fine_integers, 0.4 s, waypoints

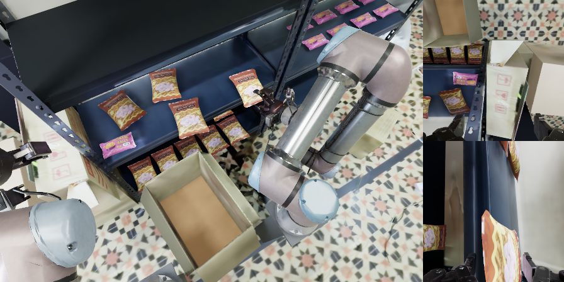R 493 -430 589, 93 17 -33, 34 -5 94, 62. L 379 334 989, 47 1 -88, -2 100 1, 87. Camera 9 74 1481, 39 -22 -89, -49 -87 0
49299,-43022,58890,14416,15425,12065,6177,37934,33422,98878,-246,26522,142,8732

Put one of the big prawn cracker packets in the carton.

49428,-43123,58546,14457,15345,12097,4775,37935,33422,98880,-246,26522,142,8733
